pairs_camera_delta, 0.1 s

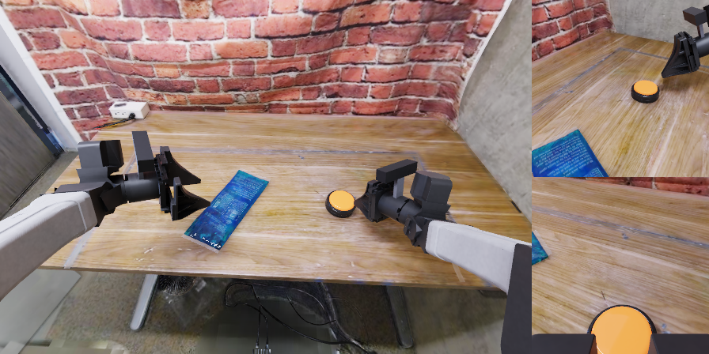R 251 72 673, -41 -30 86, 90 -26 33, 7. L -150 36 570, 87 -13 47, 44 64 -63, 74. Camera 616, 0 -69 -73

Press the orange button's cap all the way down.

R: position x=+6 y=-28 z=-36 rotation rx=+7.6 ry=-0.5 rz=-2.8 grip=+42 | L: position x=+0 y=+0 z=+0 rotation rx=+0.1 ry=-0.1 rz=+0.0
